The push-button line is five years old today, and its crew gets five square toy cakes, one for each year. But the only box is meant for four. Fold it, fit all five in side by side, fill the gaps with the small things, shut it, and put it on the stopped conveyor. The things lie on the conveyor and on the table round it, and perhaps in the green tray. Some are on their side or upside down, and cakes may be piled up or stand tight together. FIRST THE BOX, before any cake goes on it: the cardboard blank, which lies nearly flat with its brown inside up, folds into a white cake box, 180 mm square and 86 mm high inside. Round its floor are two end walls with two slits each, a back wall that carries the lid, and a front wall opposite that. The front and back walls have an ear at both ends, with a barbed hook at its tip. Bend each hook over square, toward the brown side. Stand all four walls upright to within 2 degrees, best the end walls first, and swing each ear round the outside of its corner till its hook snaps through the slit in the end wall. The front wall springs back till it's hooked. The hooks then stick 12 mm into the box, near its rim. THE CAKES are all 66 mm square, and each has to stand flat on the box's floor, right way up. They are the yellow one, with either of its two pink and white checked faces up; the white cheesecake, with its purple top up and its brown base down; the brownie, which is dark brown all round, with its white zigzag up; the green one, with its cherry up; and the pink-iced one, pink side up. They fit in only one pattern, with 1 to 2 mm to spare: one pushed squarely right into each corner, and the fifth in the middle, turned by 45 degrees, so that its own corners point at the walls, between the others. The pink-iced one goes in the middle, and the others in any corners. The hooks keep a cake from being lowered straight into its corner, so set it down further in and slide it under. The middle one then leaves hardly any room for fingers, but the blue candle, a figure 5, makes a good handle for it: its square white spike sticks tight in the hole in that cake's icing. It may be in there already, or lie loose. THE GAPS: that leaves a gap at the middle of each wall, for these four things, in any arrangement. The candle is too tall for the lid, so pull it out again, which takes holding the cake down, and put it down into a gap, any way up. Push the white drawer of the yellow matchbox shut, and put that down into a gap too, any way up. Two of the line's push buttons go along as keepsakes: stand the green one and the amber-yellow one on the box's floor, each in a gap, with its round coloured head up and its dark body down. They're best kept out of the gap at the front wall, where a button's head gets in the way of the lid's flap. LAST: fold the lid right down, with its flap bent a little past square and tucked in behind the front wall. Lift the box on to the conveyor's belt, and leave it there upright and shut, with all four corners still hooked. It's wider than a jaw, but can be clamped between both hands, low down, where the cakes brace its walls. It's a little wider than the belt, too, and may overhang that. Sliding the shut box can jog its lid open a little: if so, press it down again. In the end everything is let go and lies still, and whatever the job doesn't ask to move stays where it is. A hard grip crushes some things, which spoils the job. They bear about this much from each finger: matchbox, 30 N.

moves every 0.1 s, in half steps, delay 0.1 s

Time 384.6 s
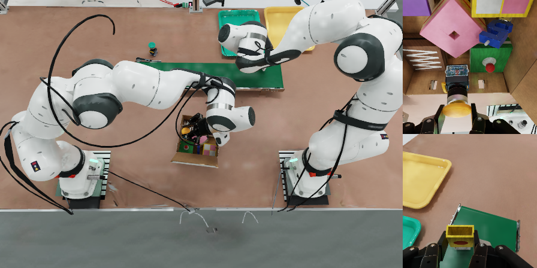C571 R578741436568570522532498405039e607624358 L478750343429570508489501401040e425645333

R502496494 L498496500
R502498492 L496498500
R502502492 L494498498
R502502492 L494498498
R502502494 L494498498
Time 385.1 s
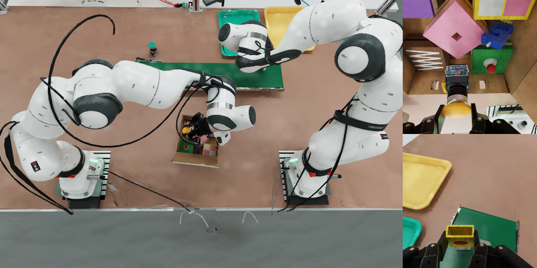C571 R578741436568570522532498405039e607623358 L479749344429570508490501401040e425645333

L496498498
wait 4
R498510502 L496502500
R498518502 L494506500
R498526502 L492510500
R496534504 L490512502
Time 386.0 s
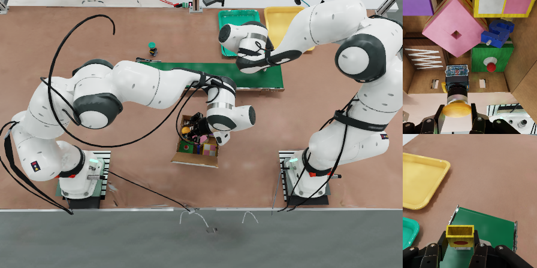C571 R579741435568570521532497405039e607623358 L478750343429570508489500401040e425645333

R496540506 L488514502
R496544508 L488514504
R496546512 L492512506
R496548514506500502500 L494510506
R493548516506500500500 L498510506
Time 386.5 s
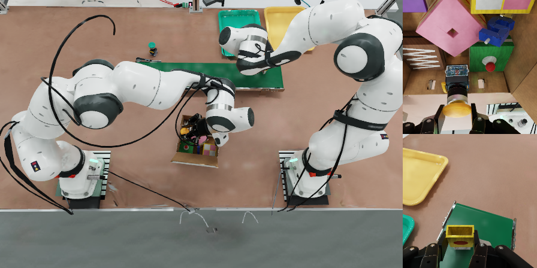C571 R579745433567571520532496405039e607624359 L476751343428569508489500401040e425645333

R493550516508498500500 L498508506
R493550518508498500500 L498514506
R493550518506498500500 L498518506
R495546518506500500500 L498520506
R495542518506500500500 L498520506
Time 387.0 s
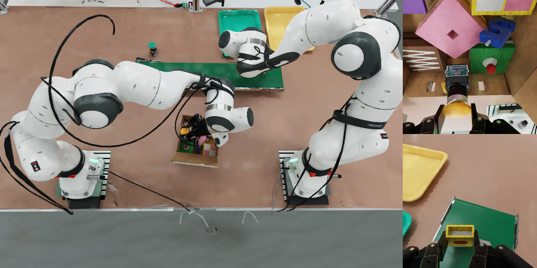C571 R579749433567571520533496406039e606626361 L476752343428569508489500401040e425646334

R495538520506500500500 L500522504
R495538520506500500500 L500522504
R495534520508500500500 L500524504
R493530520508500500500 L500524506
R493528520508500500500 L500518506
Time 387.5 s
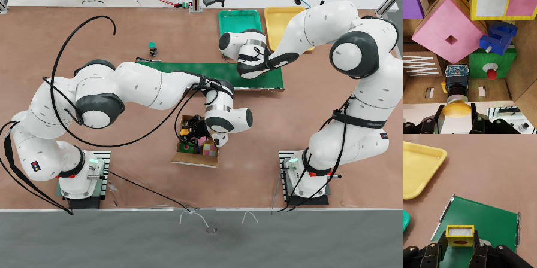C571 R579751433567571520532496405039e606627362 L476755343428569507489499401040e425647334

R493526520506500500500 L500512506
R493526520506498500500 L500508506
R493526520506498500500e486516514 L500506506
R493522518 L500504504
R496516514
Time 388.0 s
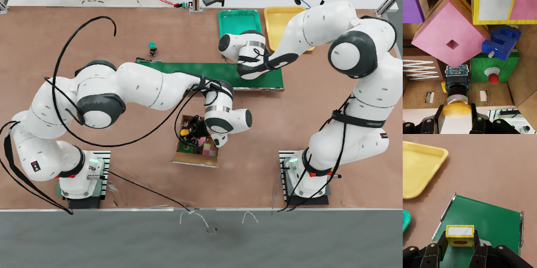C571 R579754434567571522533498406039e605628363 L476757343429570508489500401040e426647334

R494508510
R498500506
R500494504
R502490502
R502490500
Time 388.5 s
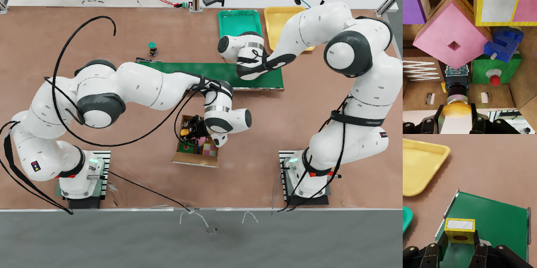C571 R578756436567571523533499406039e604629364 L476757344429570508490500401040e425647334

R502492498
R504492496
R504494496
R504494496
R504494496
R504494496
R504494496 L500504498
R502494496 L502510496
R502496496 L502518496
R502498494 L502522496
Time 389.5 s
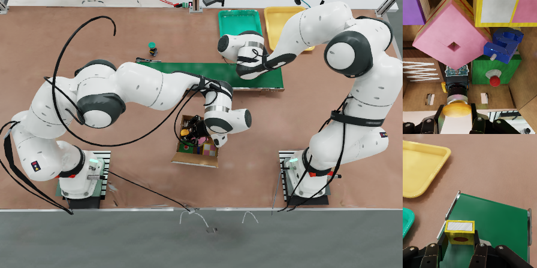C571 R578755436567571523533500406039e604629364 L476758344429570508490500401040e425647334

R502500494 L502526496
R502502494 L502528496
R500502496 L504528498
L504530498
L506534498
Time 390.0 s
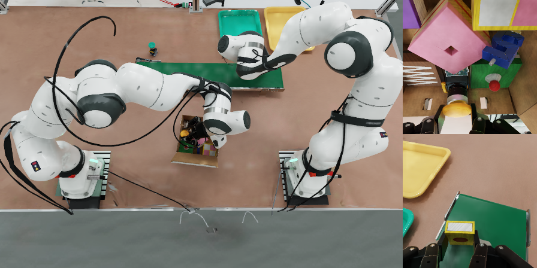C571 R578755436567570523533499406039e604629363 L476760343430571508489501401040e426647334

L506532500
L506528500
L506522500
L506518500
L506516500
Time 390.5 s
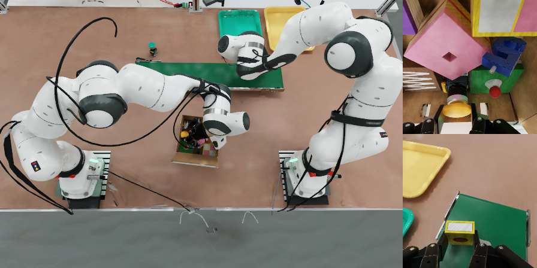C571 R578755436567570523533499406039e604629363 L476762343430571508489500401040e426648335

L506516500
L506516500
L506516500
L506516500
L506516500
L506516500
L506516500
L506516500
L506516500
R488472496 L504512500
R478444493 L502508498
R468418491 L500504498
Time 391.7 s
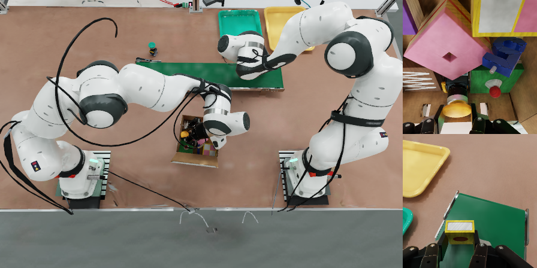C571 R577753435566571522533498406039e604627362 L476762343429570508489500401040e426649335

R466402491 L498500498
R476424495
R488454500
R498484504500502496521 L498500498500500500514
R504500506498504496521 L498500498500500500512
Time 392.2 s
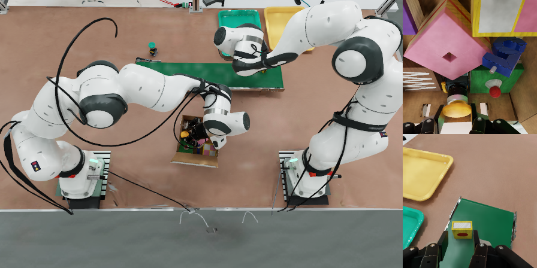C571 R572740433566571524534500406040e604623356 L476762343429570508489500401040e426649335

R504504506498504498520 L498500498500500500512
R502506506498504498507
R500506506
R498506508
R496506506
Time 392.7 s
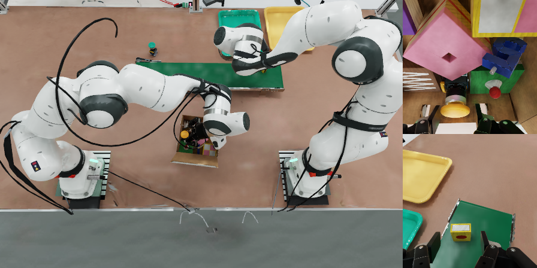C571 R573740433567570523533499406060e604623356 L476762343429570508489500401052e426649335

R496504506
hold
hold
hold
R506496500498498514500 L510472496
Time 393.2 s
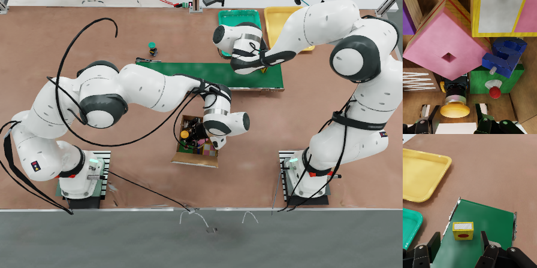C571 R573741434567571522532498405060e605624357 L476762343429570508489500401052e426649335

R510494500493498528500 L520448497
R516490503489498542500 L530424495
R528482501488498546500 L534404493
R534478497490498546500 L526402513496502498500
R532478491490498546500 L515408531492502496500
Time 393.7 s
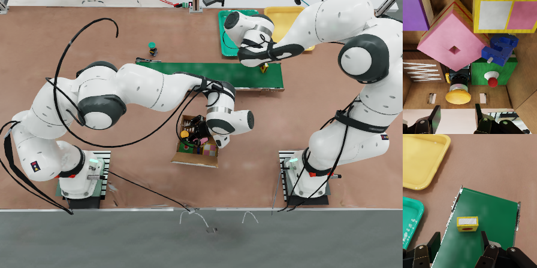C571 R573742437548587513531497405060e610620354 L480753343430571510489503401052e425647334

R527482485493498540500 L492436556490504492500
R525486485495498534500 L471460575488504490500
R521490483497498530500 L457482589488504488500
R517492483499498520500 L460492569490504492500
R517492485499498520500 L456494568490506490500
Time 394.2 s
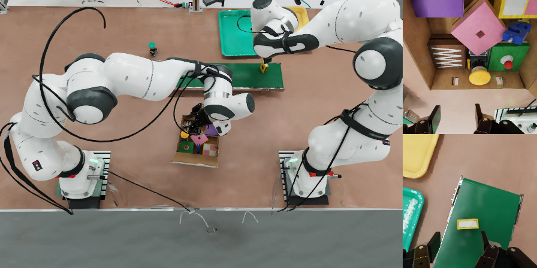C571 R576740437526596507531498405060e616616347 L479746356435576507489500401052e420641336

R517492485497498522500 L456494570492508488500
R518490489495498526500 L455492578492510486500
R522490491499498518500 L460488565494508490500
R524490493499498518500 L458486571496510490505
R520492489499500522500 L459488575496510488505
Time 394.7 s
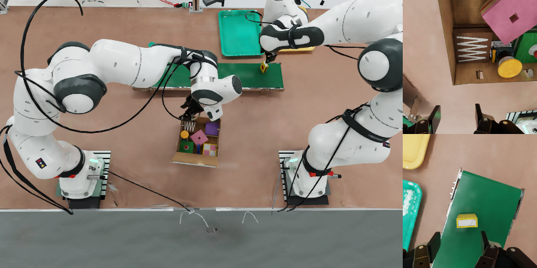C571 R576739437511599502532498405060e618614344 L473747368441581505489498401052e413635340

R518490489497500526500 L455492584496512486505
R522490489499500518500 L462490567496510490500
R522492491504500508500 L460488571496510490500
R516494489 L459488575496510488500
R510496486 L457490585496510486500
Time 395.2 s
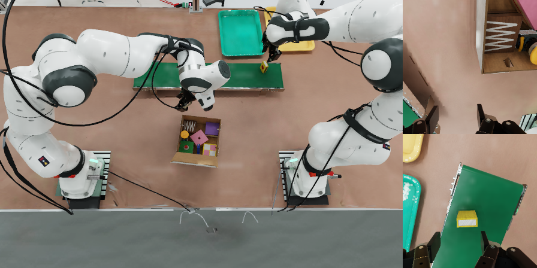C571 R578739438499600498532498405060e619614343 L468748381447585505486497401057e406631343

R511496484 L462488567496510490500
R512496486 L460488569496510490500
R514496488 L461490573496510488500
R512496492 L459490583496510486500
R508496496 L464490567498510490500
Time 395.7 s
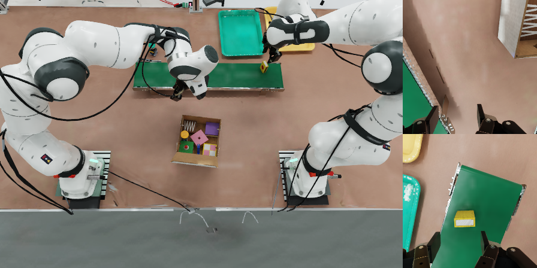C571 R579738436500600500532500405060e619613341 L462749394455589504484496401057e401629346

L460488569498510490505
L461490573498510488505
R496502504 L459490583496510486505
R496504504 L464488565498510490500
R496504504 L462488569496510490500
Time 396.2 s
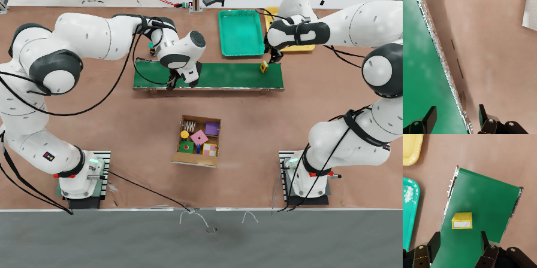C571 R579738435500600501532501405060e618612339 L456750408462592503481496402062e396627349

R496504504 L462490571496510488500
R496504504 L459490581496510486500
R496504504 L466490561496508490500
R496504504 L466490563496506488500
R496504504 L468492565496508486500
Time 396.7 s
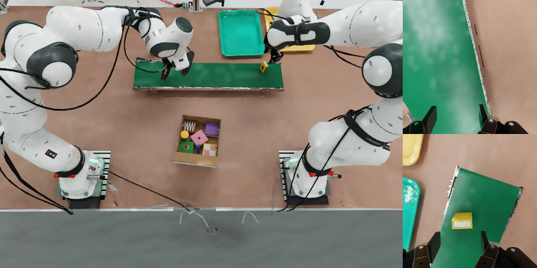C571 R579738435500600501532501405060e618612339 L450750421468595504478496402062e391627352

R496502504 L467492577495508484500
R496500504 L472492559494506488500
R498498504 L474494563492506486500
R498498504 L478496567493506484500
L477498581493506482500
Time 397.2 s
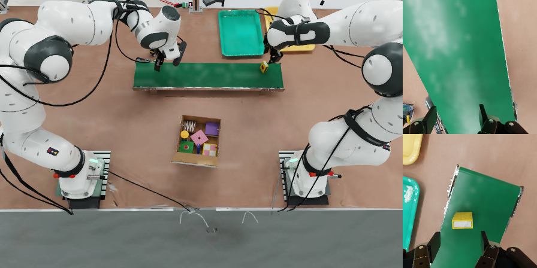C571 R579738436500600501532501405060e619612340 L443750433475597505475498403062e387628355

L484502565492504486500
L485506572493504484500
L487510576491506484500
L485510588491508482500
L489510572493506484500
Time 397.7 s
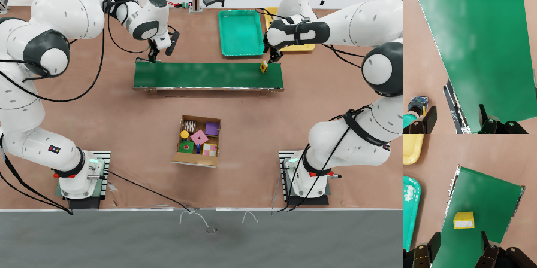C571 R579738436499600501532501405060e619612340 L437749446482598504472498404062e383629359

L487510578493504482500
L485510582493506482500
L485508588493506482500
L489508574495506484500
L492510568495504484500
